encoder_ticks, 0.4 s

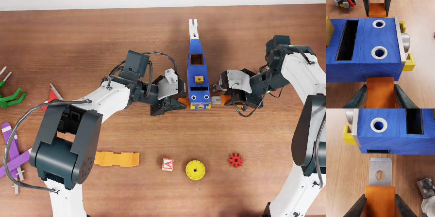R joints -5 117 83 -62 -39 -97, 360 -172 85, -3 64 -77, 100 0 -4, 26. L joints -22 118 71 -14 54 53, 357 -38 80, -4 -86 -52, -100 1 6, 26. Camera 24 20 904, 36 0 -93, -3 -100 -1
1990,3379,2987,1342,1606,947,26,1803,3395,2850,1891,2661,2649,26

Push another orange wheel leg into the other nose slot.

1990,3385,2982,1342,1605,944,0,1803,3395,2850,1891,2661,2649,0
